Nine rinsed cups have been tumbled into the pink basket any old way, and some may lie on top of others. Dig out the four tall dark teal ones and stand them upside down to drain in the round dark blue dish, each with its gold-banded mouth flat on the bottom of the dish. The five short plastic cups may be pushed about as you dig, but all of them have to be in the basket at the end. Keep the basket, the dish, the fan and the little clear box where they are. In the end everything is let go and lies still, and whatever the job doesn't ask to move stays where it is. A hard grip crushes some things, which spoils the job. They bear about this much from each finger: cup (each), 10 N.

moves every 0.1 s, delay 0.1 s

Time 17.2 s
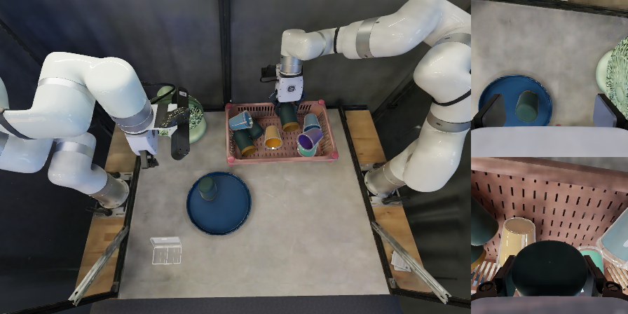C564 R549688390499593463402492482067e620585347 L443639325489599507488492599089e346583314

R461484442520494513500
R462487442521494512500
R462489442522494511500
R461491442522494511500
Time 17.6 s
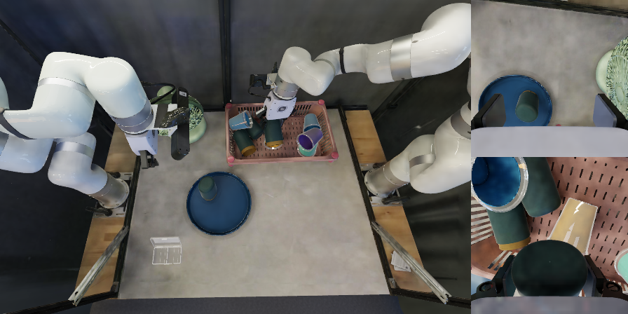C564 R533682371484598491405482473067e631578335 L443639325489599507488492599089e346583314

R461493442522493510500
R462494444522494509500
R461494444523494508500
R459494445523494508500
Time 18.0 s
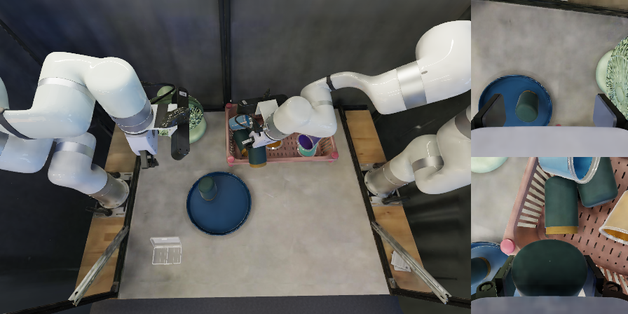C564 R517679349470592523410480461067e631578330 L443639325489599507488492599089e346583314

R456494443524494508500
R456495443524495507500
R455496440524496506500
R455498441524497506500
